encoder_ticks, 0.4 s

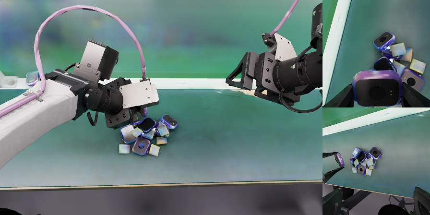R joints -13 82 86 -77 -29 0, 300 -214 269, 36 42 -84, -5 -89 -46, 77. L joints -24 93 60 -28 23 52, 327 14 129, 26 -54 -80, -96 -20 -18, 50. Camera -7 2 715, 50 -7 -86, -4 -100 6
1904,2984,3023,1177,1717,2047,77,1775,3104,2736,1732,2309,2636,50

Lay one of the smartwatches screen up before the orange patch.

1979,3080,2820,1524,1294,2331,62,1926,3187,2634,2230,2790,2310,39
